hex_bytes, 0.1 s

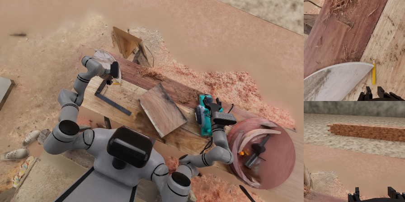R 347 769 77, 13 57 81, 99 -1 -15, 64. L -296 941 237, 0 100 0, 0 0 -100, 21. Camera 1004, 0 100 9, 100 0 0

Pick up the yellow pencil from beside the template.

80080080080080080000080B82A87B800800800AF5
